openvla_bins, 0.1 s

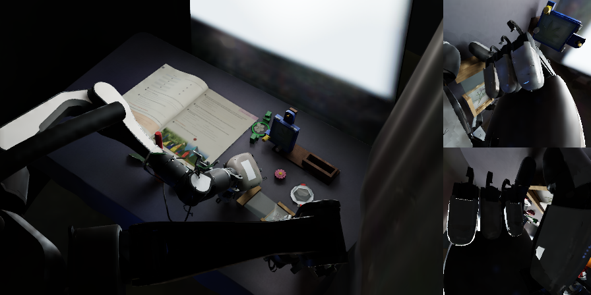R 223 254 1210, -14 54 83, -58 64 -51, 15, tips 22 88 73, 24 48 79, 9 71 10, 26 66 -2, 39 65 -17. L 36 118 1312, 11 72 69, 78 -49 39, 14, tips 37 -83 74, 36 -39 78, 25 -66 19, 40 -65 2, 52 -63 -12. Camera 1119, 0 -62 -79

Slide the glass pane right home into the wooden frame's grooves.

126 127 129 127 128 127 32 128 128 128 128 128 128 128 128 128 128 128 128 128 128 128 130 129 127 128 128 128 31 128 128 128 128 128 128 128 128 128 128 128 128 128 128 128
